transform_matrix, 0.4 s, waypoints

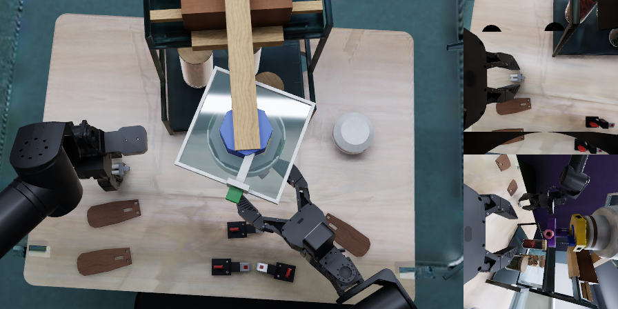R 351 26 120, 68 70 -21, 72 -70 0, 79. L 365 308 21, 3 -8 -100, -99 -13 -2, 44. Camera 167 53 1206, 20 1 -98, 6 -100 0
right matrix: 0.145 0.716 0.683 0.351 0.152 -0.698 0.700 0.026 0.978 0.002 -0.210 0.120; gripper: 0.079
left matrix: 0.132 -0.991 0.030 0.365 -0.988 -0.134 -0.078 0.308 0.081 -0.019 -0.997 0.021; gripper: 0.044

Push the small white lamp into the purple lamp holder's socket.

right matrix: 0.146 0.715 0.683 0.350 0.150 -0.699 0.700 0.027 0.978 0.000 -0.209 0.121; gripper: 0.080
left matrix: 0.133 -0.991 0.028 0.365 -0.988 -0.135 -0.077 0.308 0.080 -0.017 -0.997 0.017; gripper: 0.026
